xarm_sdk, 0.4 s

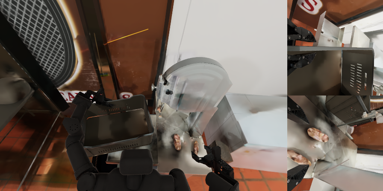R 265 -428 670, 74 34 -58, 39 -92 -3, 108. L 637 277 674, 18 -71 -68, -97 -25 0, 34. Camera -72 -46 1602, 67 3 -74, 4 -100 0
right.set_servo_cartesian([264.6, -427.7, 670.1, -176.9, -54.4, 20.6])
right.set_gripper_position(850)
left.set_servo_cartesian([637.0, 277.2, 674.5, -179.9, -47.1, -75.7])
left.set_gripper_position(267)

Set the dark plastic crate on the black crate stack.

left.set_servo_cartesian([637.2, 275.9, 674.1, -180.1, -47.1, -75.8])
left.set_gripper_position(0)
